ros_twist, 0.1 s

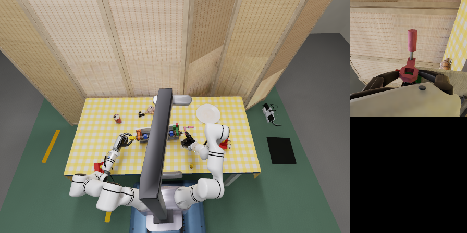R 434 -156 193, 93 33 16, 17 1 -99, 32, tips -7 74 133, -6 127 140, -14 89 85, -32 88 81, -51 93 79. L 405 216 192, 13 -96 25, 99 14 3, 25, tips 13 73 133, 16 121 140, 20 86 84, 37 87 77, 56 94 73. Camera -163 -44 1365, 53 -3 -85, -5 -100 1

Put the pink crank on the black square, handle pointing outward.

right_twist: {linear: {x: -0.001, y: 0.017, z: 0.002}, angular: {x: 0.00, y: 0.00, z: 0.00}}
right_gripper: {position: 0.000}
right_thumb: {thumb_x: 0.000, thumb_y: 0.000, thumb_z: 0.000}
right_index: {index_x: 0.000, index_y: 0.000, index_z: 0.000}
right_middle: {middle_x: 0.000, middle_y: 0.000, middle_z: 0.000}
right_ring: {ring_x: 0.000, ring_y: 0.000, ring_z: 0.000}
right_little: {little_x: 0.000, little_y: 0.000, little_z: 0.000}
left_twist: {linear: {x: 0.000, y: 0.000, z: 0.000}, angular: {x: 0.00, y: 0.00, z: 0.00}}
left_gripper: {position: 0.000}
left_thumb: {thumb_x: 0.000, thumb_y: 0.000, thumb_z: 0.000}
left_index: {index_x: 0.000, index_y: 0.000, index_z: 0.000}
left_middle: {middle_x: 0.000, middle_y: 0.000, middle_z: 0.000}
left_ring: {ring_x: 0.000, ring_y: 0.000, ring_z: 0.000}
left_little: {little_x: 0.000, little_y: 0.000, little_z: 0.000}
